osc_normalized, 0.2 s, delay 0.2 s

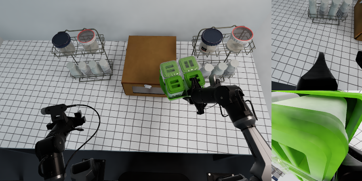R 321 -118 242, 34 43 -84, -84 -26 -47, 7. L 199 359 256, 68 19 -70, 27 -96 -1, 59. Camera 1 7 915, 44 12 -89, 10 -99 -9

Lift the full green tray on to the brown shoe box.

[0.140, 0.151, 0.015, 0.015, -0.023, -0.046, 1.00, 0.000, 0.000, 0.000, 0.000, 0.000, 0.000, -0.20]
